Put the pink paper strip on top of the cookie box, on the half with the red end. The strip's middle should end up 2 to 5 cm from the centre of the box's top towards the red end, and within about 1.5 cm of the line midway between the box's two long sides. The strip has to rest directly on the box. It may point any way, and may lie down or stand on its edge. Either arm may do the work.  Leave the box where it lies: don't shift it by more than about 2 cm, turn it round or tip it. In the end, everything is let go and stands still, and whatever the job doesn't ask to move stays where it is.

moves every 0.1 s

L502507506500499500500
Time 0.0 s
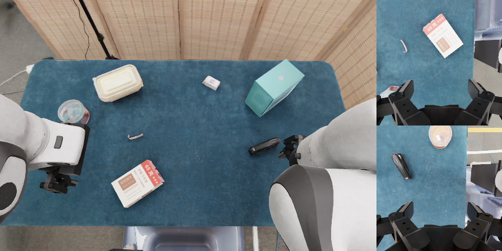C568 R560638273500600499495499400085e557554155 L435637280502600503496503400085e431554160

L504513513500497500500
L509529526499495500500
L514545537498492500500
L519563547497489500500
L523575553495488500500
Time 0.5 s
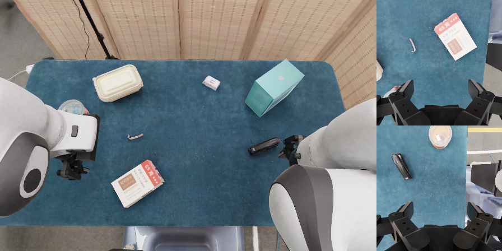C568 R560638273500600499495499400085e557554155 L438645290500600506503506400085e432550171

L523582555494487499500
L523583557494487499500
L521583556495486499500
L520583555495486499500
L517581549496487499500
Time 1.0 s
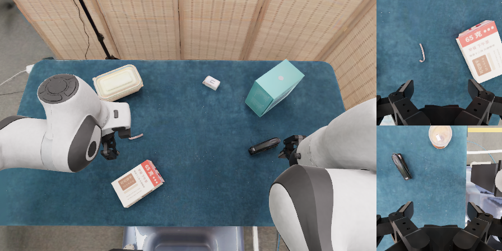C568 R560638273500600499495499400085e557554155 L445673307500600504518503402085e434547206

L514578544496488500500
L510571537497489500500
L508565532497490501500
L507556525498492501500
L506549521499493501500
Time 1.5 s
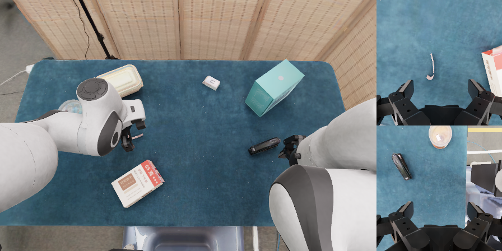C568 R560638273500600499495499400085e557554155 L448696318501600501530500405085e436554233

L505541516499494501500
L503535513499495501500
L501528510499496502500
L500523509500497502500
L500518507
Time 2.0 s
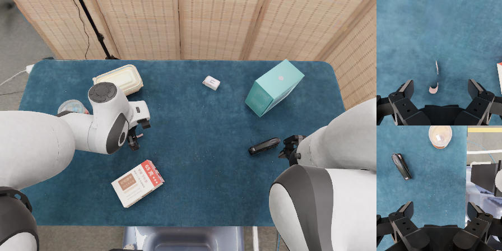C568 R560638273500600499495499400085e557554155 L450705321501600500534500406085e436560242

L500515505
L499512504
L499510504
L499509504
L499509504
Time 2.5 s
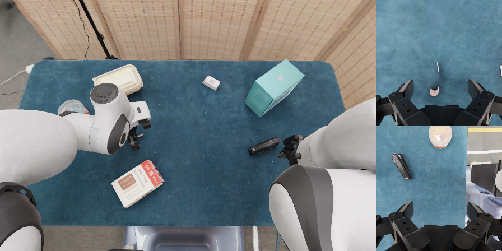C568 R560638273500600499495499400085e557554155 L450707322501600500535500406085e437561243

L499509503
L500508502
L500505501
hold
hold
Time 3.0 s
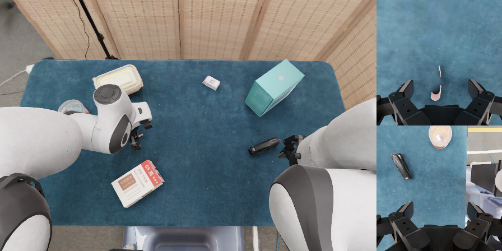C568 R560638273500600499495499400085e557554155 L450710322500600500535500407085e437562245

L500497500
L500497499
L500497499
L499497498
L499497498
L499497498
L500497498
L500497498
L500497498
L499498498
L499499497
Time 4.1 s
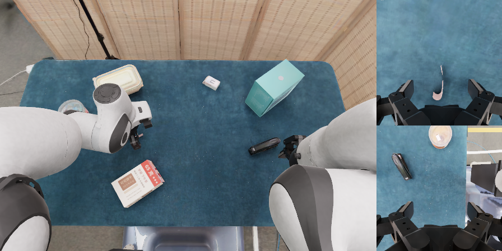C568 R560638273500600499495499400085e557554155 L450709323500600501535501407085e437562245

L499500497
L499500496
L499500496
L499500497
L500500498
hold
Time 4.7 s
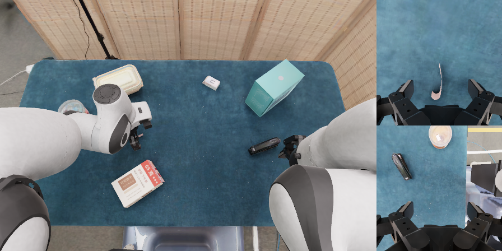C568 R560638273500600499495499400085e557554155 L450709322500600500535501407085e437562245

hold
hold
L501501500499499500485
L503502500499499500485
L503502500500499500460
L503502501500499500460
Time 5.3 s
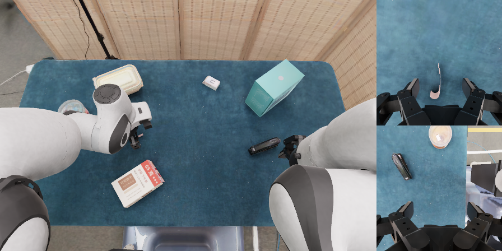C568 R560638273500600499495499400085e557554155 L450709322500600500536500407060e437562245

L503502502500500500460
L503502502500500500460
L503502502500500500463
L503502502500500500473
L502502502500500500487
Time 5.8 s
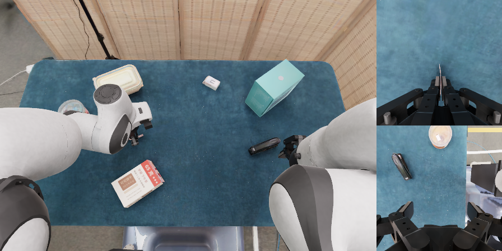C568 R560638273500600499495499400085e557554155 L450709322500600500536500407002e437562245

L502502502
L501502502
L500502502
L500502502
L500502502
L500502502
L500502502
L500494502
L500487502
L502466496
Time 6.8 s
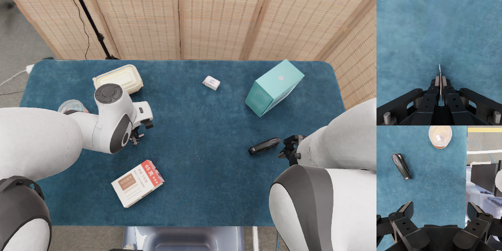C568 R560638273500600499495499400085e557554155 L451708322499600500536500407002e438561244

L503446490
L505440483
L507441477
L507459476
L505478477
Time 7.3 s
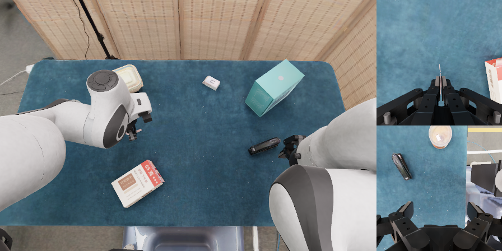C568 R560638273500600499495499400085e557554155 L451692321498600500536501407002e437555233

L504492481
L503499485
L503500488
L504498491
L503497493
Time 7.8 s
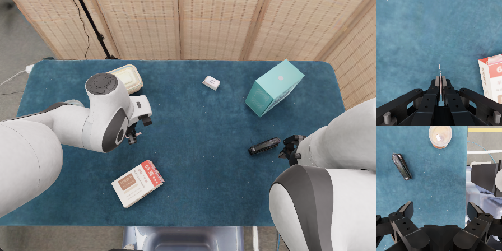C568 R560638273500600499495499400085e557554155 L452692318498600499536500407002e437553230

L502496495
L500495497
L499496499
L498498500
hold
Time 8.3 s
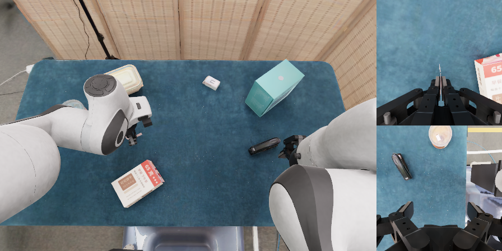C568 R560638273500600499495499400085e557554155 L453690316499600500537500407002e437552228

L499502502
L499502502
L500502502
L501502502
L501502501
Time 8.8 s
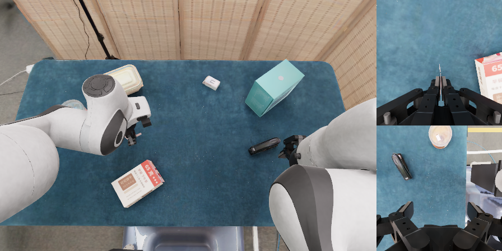C568 R560638273500600499495499400085e557554155 L452690316500600500536500407002e437552228

L501502501
L500502501
L500502501
L500502501
L500502501
L500502501
L500502501
L500502501
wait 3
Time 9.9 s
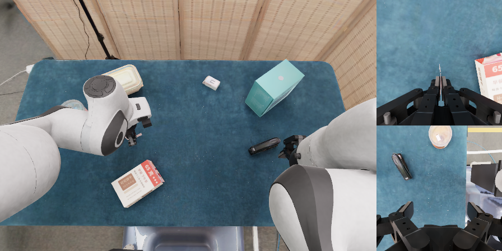C568 R560638273500600499495499400085e557554155 L452691316500600500536500407002e437552228

L500499502
L500499502
L503497493
L506495485
L511492467
L517489450
L521487433
L523485422
L521488425
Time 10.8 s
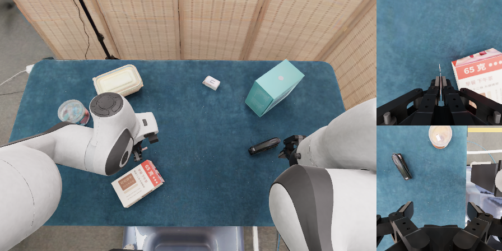C568 R560638273500600499495499400085e557554155 L459691301500600498534498406002e438549220

L517493432502498501497
L511500445503498500497
L508506456502497500497
L505511468502497500497
L504513476
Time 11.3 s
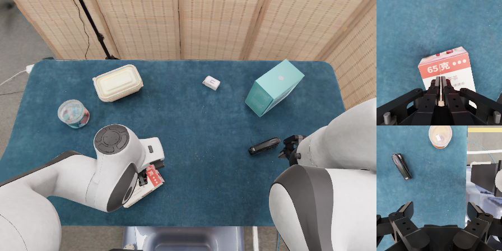C568 R560638273500600499495499400085e557554155 L464693285501600499535499406002e438547209

L503511484
L503510488
L503509491
L503509492
L504507493
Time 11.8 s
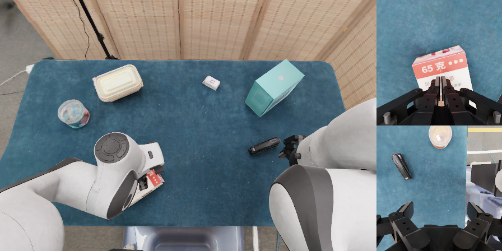C568 R560638273500600499495499400085e557554155 L463695283501600500535500406002e439547210

L504506493
L503504494
L503503494
L503503494
L503503494
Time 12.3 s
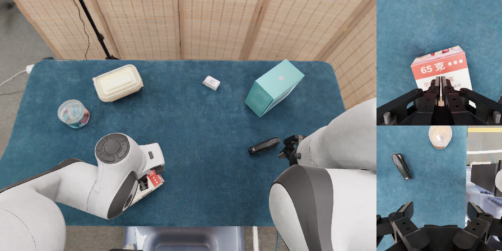C568 R560638273500600499495499400085e557554155 L464696283501600500536500407002e439547211

L503503494
L502502496
L500501498
hold
L498500501
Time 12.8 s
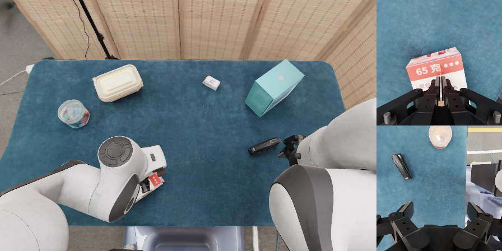C568 R560638273500600499495499400085e557554155 L465696281501600500537500407002e439547211

L498500501
L498500501
L498500501
L498500501
L498500501
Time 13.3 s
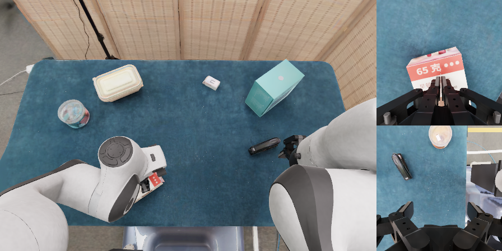C568 R560638273500600499495499400085e557554155 L465696281500600500536500407002e439547211

hold
hold
hold
hold
L500500500500501500540
L500500500500501500540
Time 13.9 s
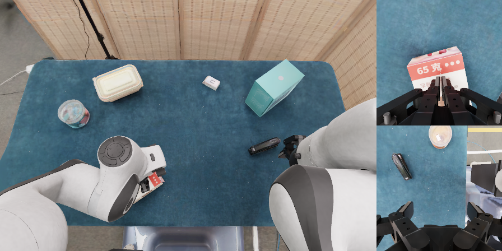C568 R560638273500600499495499400085e557554155 L464696281500600500537500407010e439547211

L500500500500501500540
L500500500500500500530
L500500500500500500517
hold
hold
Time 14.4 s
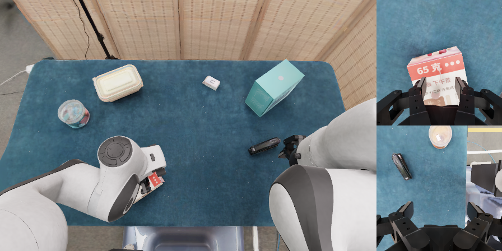C568 R560638273500600499495499400085e557554155 L464696281500600500536500407046e439547211

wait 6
L500493500500500500506
L500487500500500500506
L500471500500500500509
L500456500
L500440499
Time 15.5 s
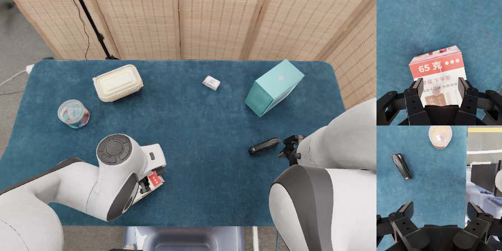C568 R560638273500600499495499400085e557554155 L464692282499600500536500407055e438547206

L501429499
L502435497
L503445496
L504464494
L505480493498501498500
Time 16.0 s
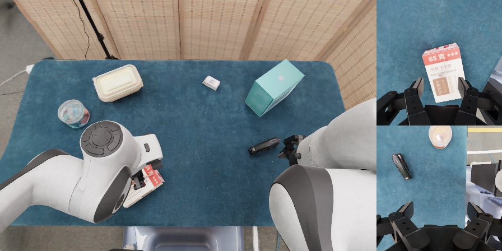C568 R560638273500600499495499400085e557554155 L463674283498600503537503407055e435546189

L506490493497501497500
L506494493497501497500
L507494494497501497500
L507494494497501497500
L506494496498501498500
